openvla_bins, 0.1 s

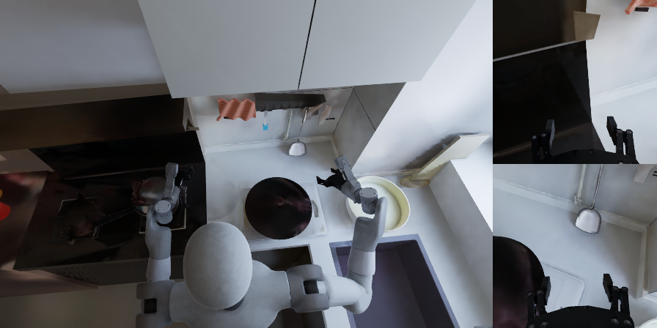R 355 49 1163, -34 -34 88, 88 -45 17, 71. L -292 14 1199, 11 -69 72, 99 15 -1, 71. Camera 1224, -2 -53 -85

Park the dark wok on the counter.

129 133 129 131 133 118 255 136 132 127 132 124 141 255
